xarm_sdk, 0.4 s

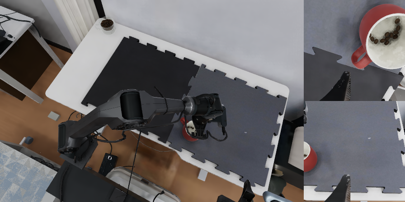R 100 -310 357, 76 1 -65, 4 -100 2, 88. L 268 -82 181, -1 2 -100, -94 -35 0, 98. Camera 6 -2 964, 33 15 -93, 41 -91 0
right.set_servo_cartesian([99.7, -309.5, 357.1, 178.2, -49.1, 3.4])
right.set_gripper_position(748)
left.set_servo_cartesian([268.2, -82.1, 180.7, 179.9, 1.0, -69.6])
left.set_gripper_position(837)

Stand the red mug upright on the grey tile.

right.set_servo_cartesian([99.9, -309.6, 357.1, 178.1, -49.2, 3.5])
right.set_gripper_position(746)
left.set_servo_cartesian([246.6, -25.6, 213.8, 179.6, 1.7, -67.6])
left.set_gripper_position(850)
